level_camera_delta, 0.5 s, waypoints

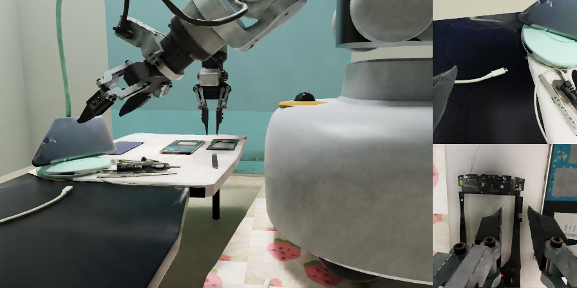R -11 129 852, -2 99 -17, -99 0 11, 22. L -171 58 525, -76 61 24, 31 2 95, 92. Camera 169, 0 18 98, 100 1 0

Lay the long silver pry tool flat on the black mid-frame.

R506502355499483500499
